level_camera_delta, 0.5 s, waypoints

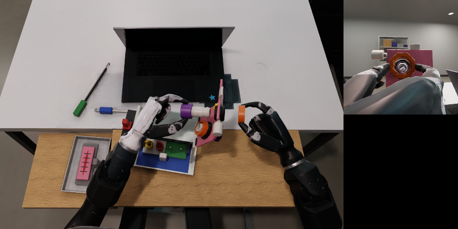R 164 581 302, -93 -34 15, 16 -1 99, 40, tips 11 88 164, 11 149 178, -5 101 117, -19 108 113, -38 117 110. L 31 605 327, 100 1 4, -2 -71 70, 33, tips 10 100 159, 11 158 162, 26 112 111, 34 109 111, 57 108 108. Camera 880, 0 88 47, 100 0 0

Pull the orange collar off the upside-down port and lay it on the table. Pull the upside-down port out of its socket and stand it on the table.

R500499499499500501460t500500500r500500500 L490530450518516532467i500500500
